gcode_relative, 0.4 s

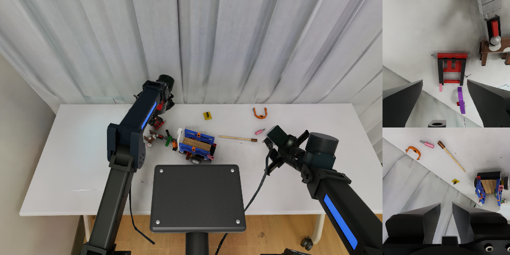R 354 -241 215, 72 32 -62, -61 73 -33, 19. L 561 167 59, 22 20 -95, -76 64 -4, 66. Camera 21 13 852, 52 1 -85, 2 -100 0

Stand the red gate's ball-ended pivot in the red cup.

T1 G91 G1 X-10.7 Y-21.7 Z-1.0 A-4.1 B-0.8 C-6.7 S19.8
T2 G91 G1 X0.3 Y-0.7 Z1.7 A-0.4 B-0.1 C-0.2 S67.2
